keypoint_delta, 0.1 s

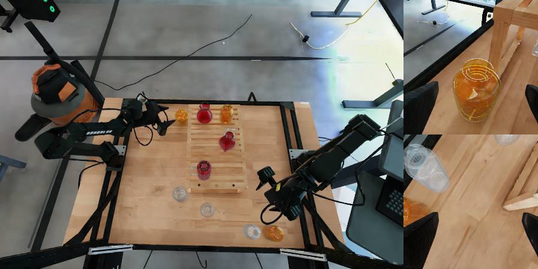R 241 742 71, -44 86 -25, -48 0 88, 79. L -159 799 473, 82 38 43, 47 -1 -88, 79. Camera 927, 0 91 42, 100 0 0

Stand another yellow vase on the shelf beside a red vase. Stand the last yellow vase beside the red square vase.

R524511445542506496503506480 L500500500502499496498500504
